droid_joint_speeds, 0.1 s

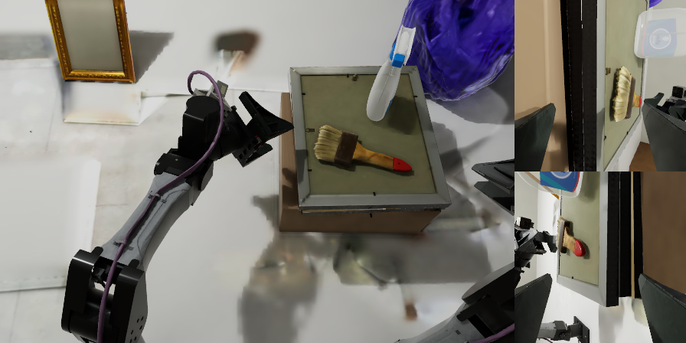R joints -53 118 112 -83 -73 -21, 343 -426 247, 77 56 -29, 0 -47 -88, 85. L joints -19 102 78 0 29 -63, 446 -36 226, 60 -71 -37, 3 -44 90, 86. Camera 3 0 963, 44 0 -90, 0 -100 0

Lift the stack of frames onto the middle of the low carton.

[0.00, 0.00, -0.01, 0.00, -0.01, 0.00, 0.03, 0.02, -0.02, 0.01, -0.02, 0.00, 0.00, 0.00]
